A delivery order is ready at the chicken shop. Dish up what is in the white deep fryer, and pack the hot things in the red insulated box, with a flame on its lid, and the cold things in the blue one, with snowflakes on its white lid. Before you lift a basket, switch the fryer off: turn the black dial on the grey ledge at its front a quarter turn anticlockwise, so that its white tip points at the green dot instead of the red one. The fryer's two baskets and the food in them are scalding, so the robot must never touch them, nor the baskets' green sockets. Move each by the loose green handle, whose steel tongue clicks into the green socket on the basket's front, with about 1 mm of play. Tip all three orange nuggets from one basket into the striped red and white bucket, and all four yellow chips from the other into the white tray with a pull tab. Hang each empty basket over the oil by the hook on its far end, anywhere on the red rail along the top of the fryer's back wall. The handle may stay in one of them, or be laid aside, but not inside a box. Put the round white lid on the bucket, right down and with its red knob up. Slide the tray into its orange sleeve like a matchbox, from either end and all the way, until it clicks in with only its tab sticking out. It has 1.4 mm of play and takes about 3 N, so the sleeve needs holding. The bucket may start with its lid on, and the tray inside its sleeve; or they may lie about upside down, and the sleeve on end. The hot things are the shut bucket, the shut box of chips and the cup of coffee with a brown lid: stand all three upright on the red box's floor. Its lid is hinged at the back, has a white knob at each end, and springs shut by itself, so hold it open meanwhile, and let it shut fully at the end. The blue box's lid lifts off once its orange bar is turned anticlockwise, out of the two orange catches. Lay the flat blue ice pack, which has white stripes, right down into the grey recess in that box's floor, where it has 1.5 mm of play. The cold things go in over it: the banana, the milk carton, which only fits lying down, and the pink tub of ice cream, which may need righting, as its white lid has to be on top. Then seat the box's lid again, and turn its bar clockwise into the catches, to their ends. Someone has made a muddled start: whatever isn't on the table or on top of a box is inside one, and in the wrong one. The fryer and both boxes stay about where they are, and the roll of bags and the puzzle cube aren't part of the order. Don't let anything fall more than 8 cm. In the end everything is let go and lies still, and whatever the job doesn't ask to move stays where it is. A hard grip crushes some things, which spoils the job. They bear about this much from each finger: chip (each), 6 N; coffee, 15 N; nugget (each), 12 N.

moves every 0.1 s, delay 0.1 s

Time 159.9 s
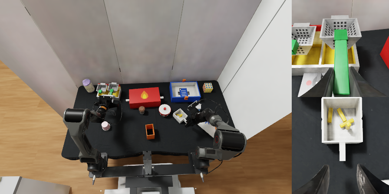C556 R566742364478593530581500559032 L429734407510546588599500489018

hold
hold
hold
hold
hold
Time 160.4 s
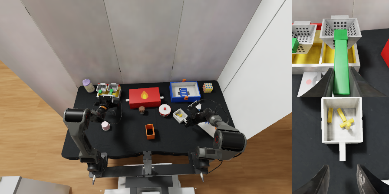C556 R566742364478593530581500559032 L428734407509546588599499490018

L499502503500501500490
L499504506501502500490
L500508505
L502509503
L503504501502502501490
